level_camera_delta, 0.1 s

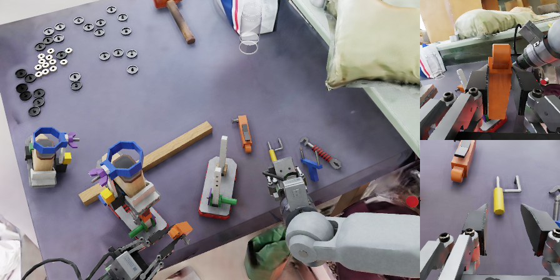R 178 986 571, -7 50 86, 96 -19 19, 36. L -68 816 316, 76 -6 65, 65 23 -73, 23. Camera 1030, 0 84 55, 100 0 0

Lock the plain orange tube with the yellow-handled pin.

R499507504501500498499 L500500500500500500485
